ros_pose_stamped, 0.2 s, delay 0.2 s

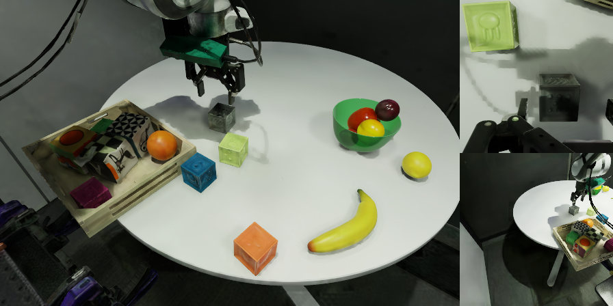R 662 -4 101, 2 0 -100, -16 99 0, 83. Camera 202 -407 492, 57 45 -69, 60 -80 -3
pose: {position: {x: 0.6618, y: -0.0045, z: 0.1008}, orientation: {x: -0.078, y: 0.997, z: -0.001, w: 0.011}}
gripper: {position: 0.0829}

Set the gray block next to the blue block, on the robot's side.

pose: {position: {x: 0.6799, y: -0.0025, z: 0.0789}, orientation: {x: -0.092, y: 0.996, z: 0.001, w: -0.002}}
gripper: {position: 0.0875}
